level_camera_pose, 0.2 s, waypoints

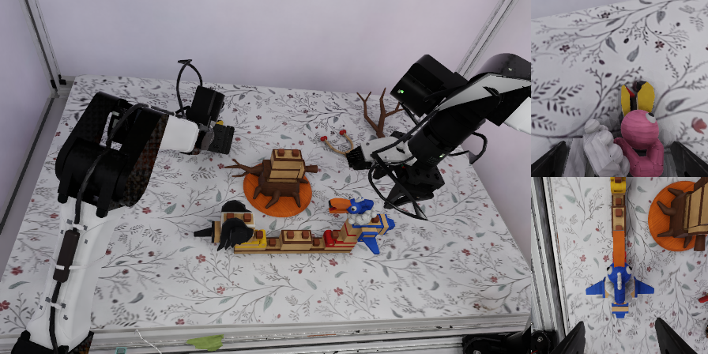R 289 483 396, -23 97 -2, -8 0 100, 65. L -50 674 676, 4 68 73, 99 6 -11, 94. Camera 699, 12 77 63, 99 -15 0
R572621349477597498492500600065 L487669419504568573599506489094

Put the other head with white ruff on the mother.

L488669419504568574599506489094
